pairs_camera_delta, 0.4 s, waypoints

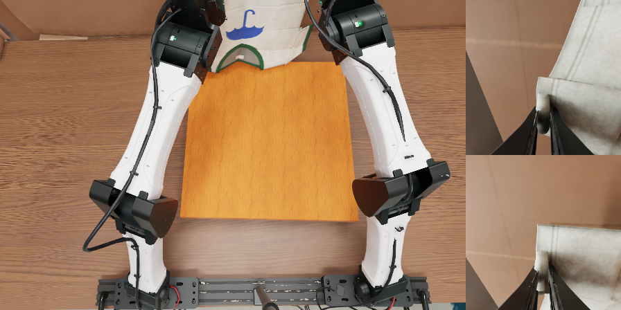R 128 -410 542, -17 -96 23, 2 23 97, 11. L -59 -384 513, -11 -98 18, 2 18 98, 11. Camera 888, -4 -33 -94

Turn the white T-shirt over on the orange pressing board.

R: position x=+5 y=+0 z=-20 rotation rx=+2.4 ry=+0.3 rz=+0.2 grip=-11 | L: position x=+2 y=-4 z=+12 rotation rx=-0.8 ry=-0.8 rz=+0.3 grip=-11
